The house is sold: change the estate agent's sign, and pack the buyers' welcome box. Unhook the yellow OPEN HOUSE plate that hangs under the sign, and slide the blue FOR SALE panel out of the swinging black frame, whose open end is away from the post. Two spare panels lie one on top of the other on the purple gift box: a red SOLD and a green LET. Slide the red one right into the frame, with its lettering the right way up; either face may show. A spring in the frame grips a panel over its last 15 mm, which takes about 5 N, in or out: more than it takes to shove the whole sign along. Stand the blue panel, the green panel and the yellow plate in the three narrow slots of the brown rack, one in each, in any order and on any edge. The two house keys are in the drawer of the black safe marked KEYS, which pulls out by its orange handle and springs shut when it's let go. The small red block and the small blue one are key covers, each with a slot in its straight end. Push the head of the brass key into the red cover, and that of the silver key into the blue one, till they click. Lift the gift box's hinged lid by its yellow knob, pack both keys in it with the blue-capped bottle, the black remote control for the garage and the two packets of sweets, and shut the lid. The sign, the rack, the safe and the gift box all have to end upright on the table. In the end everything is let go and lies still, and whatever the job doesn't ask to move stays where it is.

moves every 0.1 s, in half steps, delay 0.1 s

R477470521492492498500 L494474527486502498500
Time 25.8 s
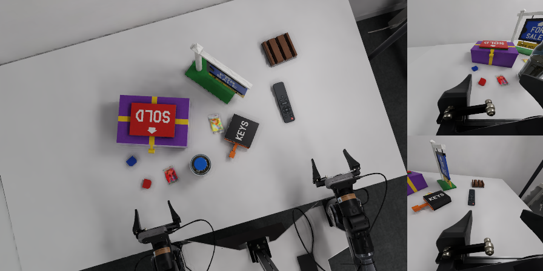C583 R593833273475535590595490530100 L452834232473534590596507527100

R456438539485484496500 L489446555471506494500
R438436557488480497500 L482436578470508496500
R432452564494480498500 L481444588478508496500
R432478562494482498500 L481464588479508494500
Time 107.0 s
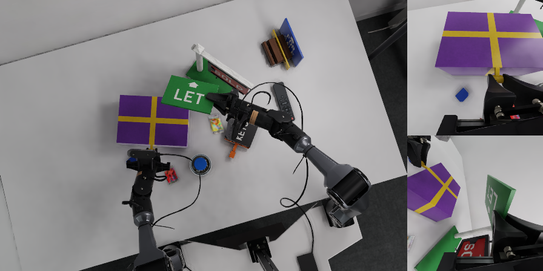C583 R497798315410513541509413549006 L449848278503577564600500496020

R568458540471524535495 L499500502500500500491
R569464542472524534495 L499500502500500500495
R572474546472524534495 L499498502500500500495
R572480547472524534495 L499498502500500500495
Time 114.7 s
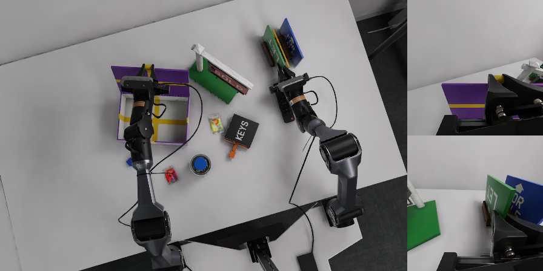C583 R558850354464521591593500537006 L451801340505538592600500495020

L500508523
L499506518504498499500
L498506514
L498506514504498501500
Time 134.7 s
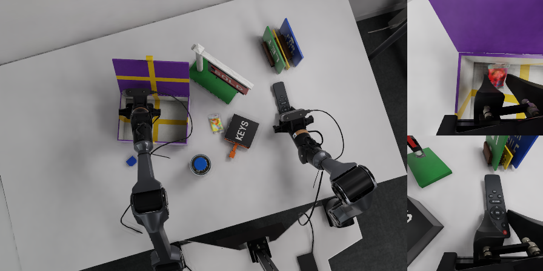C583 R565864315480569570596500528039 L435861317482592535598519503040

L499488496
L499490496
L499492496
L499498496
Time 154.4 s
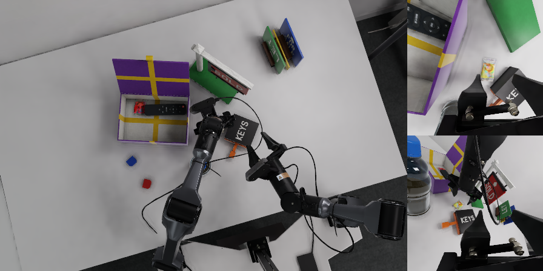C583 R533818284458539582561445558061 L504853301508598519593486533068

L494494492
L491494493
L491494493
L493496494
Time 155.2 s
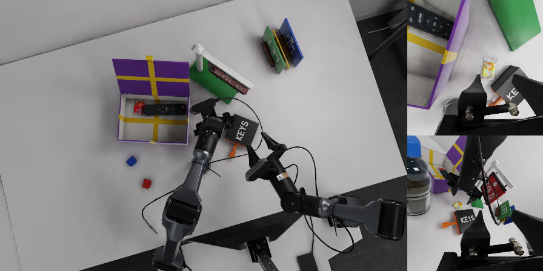C583 R533818284458539582561445558061 L503852300507598518593487534068

hold
L498520508500498500500
L496534513498494499500
L494544515498492499500
L493542517501492498500
L496536520502494499500
L497532518
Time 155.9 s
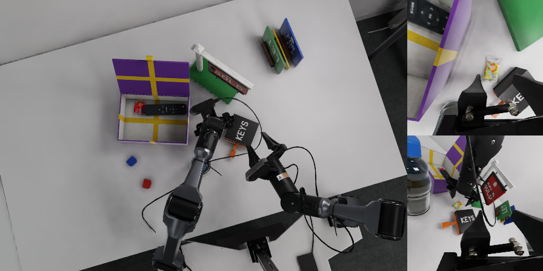C583 R533818284458539582561445558061 L503858301506598516592488537068

L498530516
L498528514
L498526514
L496526513
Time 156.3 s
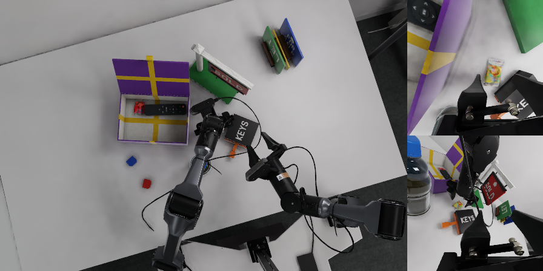C583 R533818284458539582561445558061 L503861302506598516592488538068

L496528513
L497522512
L497516510502498499488
L495512509502498499488
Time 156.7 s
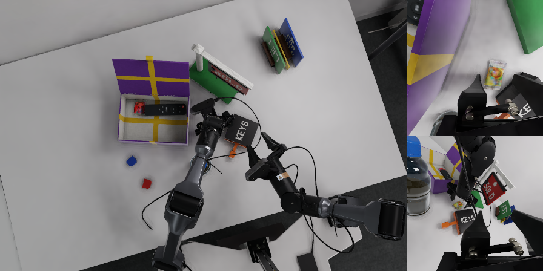C583 R533818284458539582561445558061 L503863302506598516592488538062

L495510509502498499494
L497508510
L497508510
L498508506
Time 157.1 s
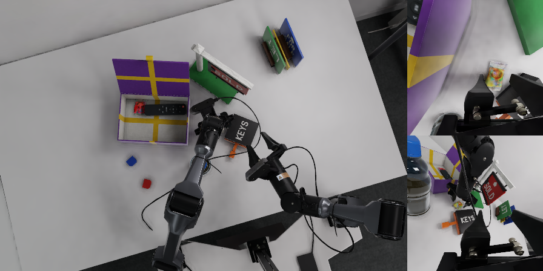C583 R533818284458539582561445558061 L503864303506598517592488538056

L499506504500500500463
L499504502500500500463
L500500500500500500478
hold
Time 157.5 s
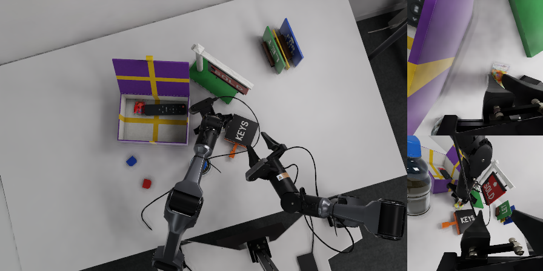C583 R533818284458539582561445558061 L502864304506598517591488539020

hold
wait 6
L502492501499500502506
L502482501499500502506
L504482509501496513531
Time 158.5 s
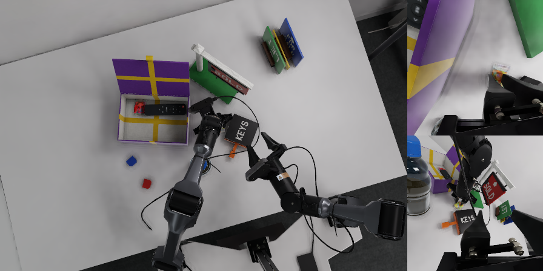C583 R533818284458539582561445558061 L502864304506598518591487539025

L504484516501494519528
L502490513501494519515
L499494504501496513500
L496496501500496506500
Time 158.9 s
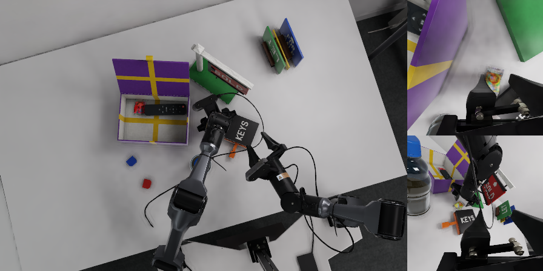C583 R533818284458539582561445558061 L503863306498598519591494541053

L494502500
L496508499
L496508499
L496512499
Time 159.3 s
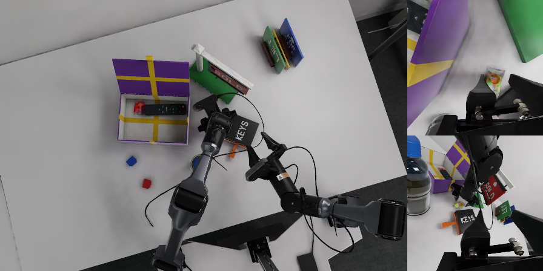C583 R533818284458539582561445558061 L503863306497598519591495542053

L496514499
L498512499
L498506501499500502494
L498502501499500502494
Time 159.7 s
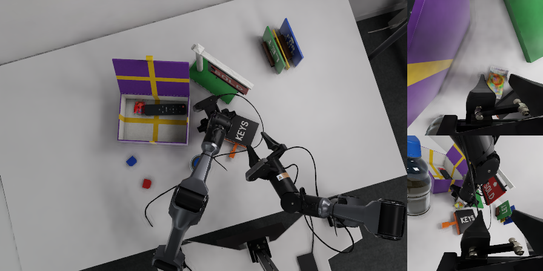C583 R533818284458539582561445558061 L503865306496598518591496542051

hold
L498496501
L499496502
L499496502
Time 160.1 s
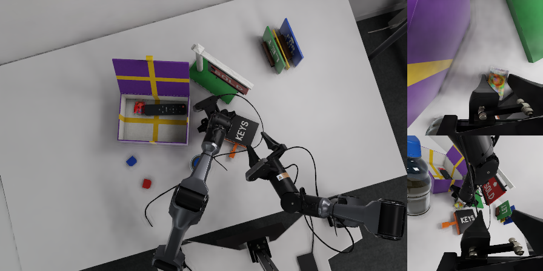C583 R533818284458539582561445558061 L503866306496598518591496542048

L499496502502500501472
L500498500500500500472
L500500500500500500485
L501504496
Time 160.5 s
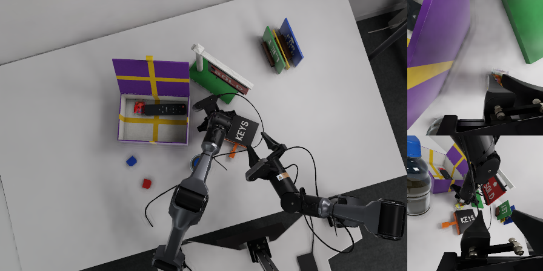C583 R533818284458539582561445558061 L503865306496598519591496542021

L501504498
L501504498
L501504498
L501504498
L501504498
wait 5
L501498498500502500519
L499494498500502500519
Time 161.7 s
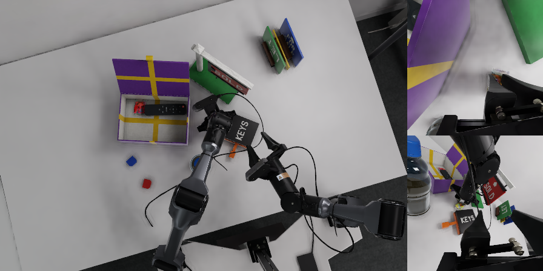C583 R533818284458539582561445558061 L503865306495598519591496542030

L505494497496506501521
L509494498492512500512
L510496501494510498506
L506500500496506499500
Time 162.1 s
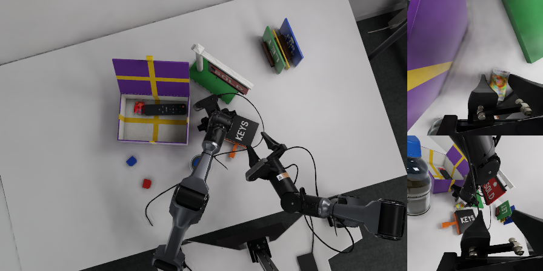C583 R533818284458539582561445558061 L503865306496599517592497539050

L502502499
L502504501
L502504501
hold
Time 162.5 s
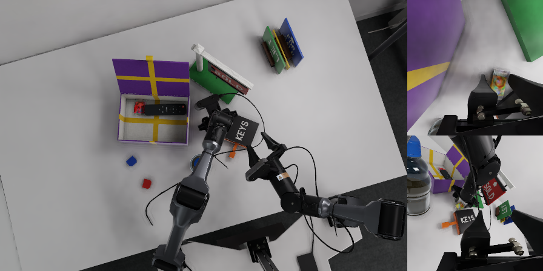C583 R533818284458539582561445558061 L504866306496599516592497538051

L501502498498502499495
L501504498498502499495
hold
hold
hold
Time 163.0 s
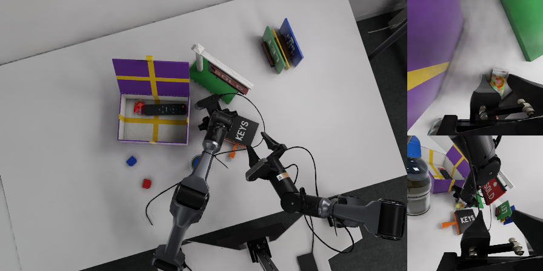C583 R533818284458539582561445558061 L504866306497599516593497537046

hold
L498502499500500500474
L498502499500500500473
L496502499500498500486
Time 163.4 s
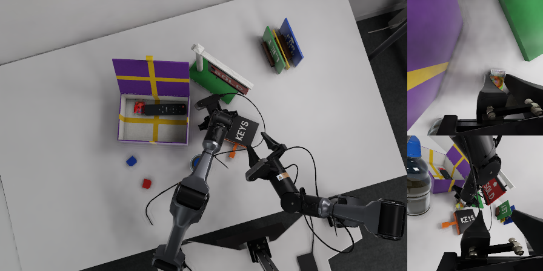C583 R533818284458539582561445558061 L504864307497598517593496537025

L497514497498498501495
L497516497
L497516497
L497516497498500501506
L497516497
L497516497
L497516497
L497516497
L497516497
L497516497
L497516497
L497516497
L497516497
L497516497
L497516497
L497516497
L497516497
L489514503499500504500
L481510509
L473508513500500506500
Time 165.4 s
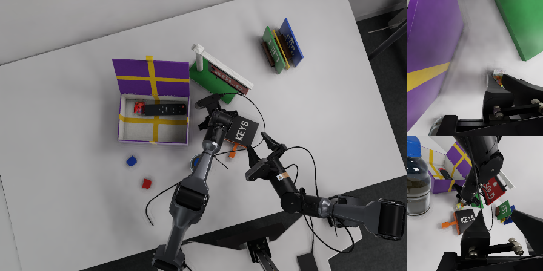C583 R533818284458539582561445558061 L504864307497598517593496536024

L470506517502502509500
L471500513502500509514
L475496507500500508505
L481484501500500506514
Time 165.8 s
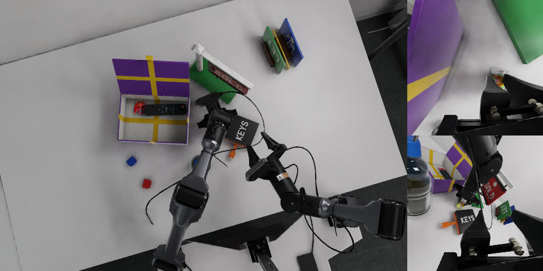C583 R533818284458539582561445558061 L503865308496598517593498536032

L490468497503500505511
L496458493503500503523
L500450492504500501516
L502452494506500502507
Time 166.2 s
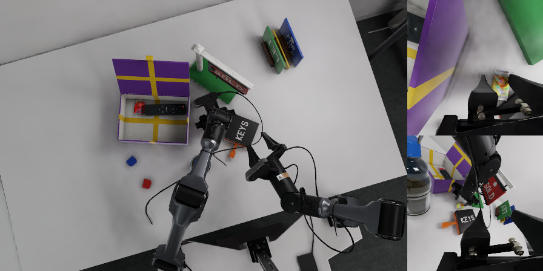C583 R533818284458539582561445558061 L501864307494599515593500536057

L502458501506500502500
L501466502506500502500
L499468504506500502500
L500468508508500500500
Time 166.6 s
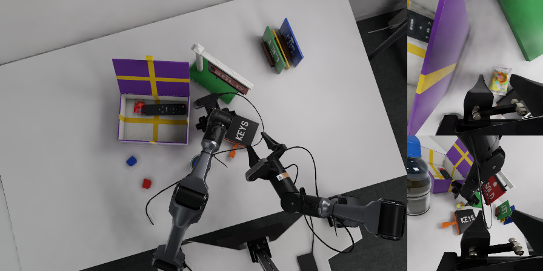C583 R533818284458539582561445558061 L502863306494599514593501536057

L500468508508500500500
L500472508508500500500
L500480506
L501490504
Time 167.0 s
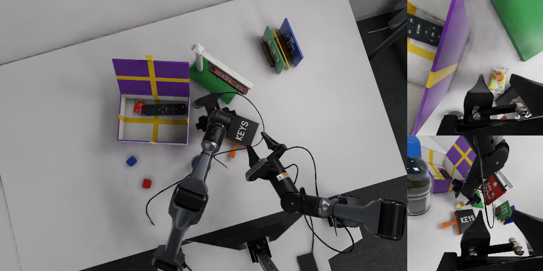C583 R533818284458539582561445558061 L501859307494598517594500535057

L501496502
hold
hold
L508510502498508499495
L516520501496518499495
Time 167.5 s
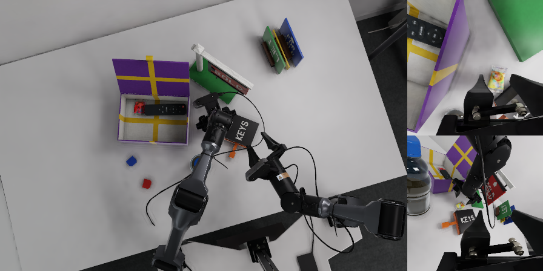C583 R533818284458539582561445558061 L502859307494598518593500535055

L515520500496516499500
L518530497494516498500
L517532499494514498500
L516528501497514497500
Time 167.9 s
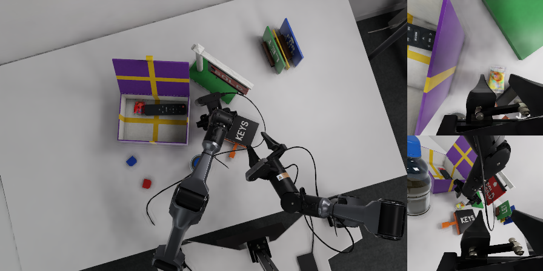C583 R533818284458539582561445558061 L503861307494598517596501528053

L514528502499510498500
L512528503499506498500
L508526502
L506530500
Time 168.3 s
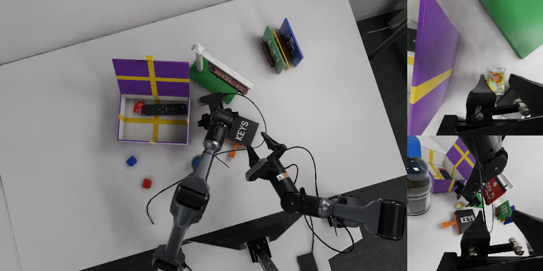C583 R533818284458539582561445558061 L504862307495598517597501524053

L506530502
L506526502
L506522500
L505520497
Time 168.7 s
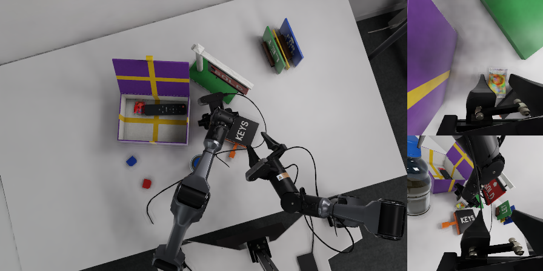C583 R533818284458539582561445558061 L504864308495598517597501524053

L505518497
L505518497
L505518497
L503516497
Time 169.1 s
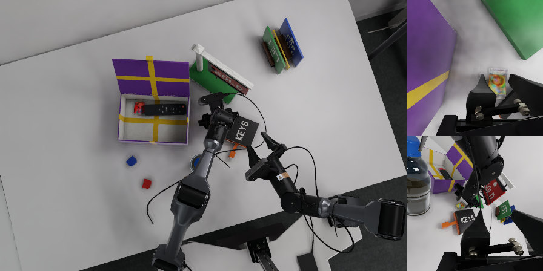C583 R533818284458539582561445558061 L504865308495599517597501524053

L502510499
L501504498
L501504498
L501504498
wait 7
L500504500500498500490
L500506500500498500490
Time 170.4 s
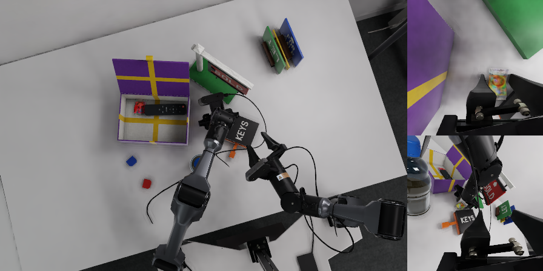C583 R533818284458539582561445558061 L504866308496599516597500523048

L500506500500500500481
L501506498500500500485
L501506498500500500490
L501506498500500500490
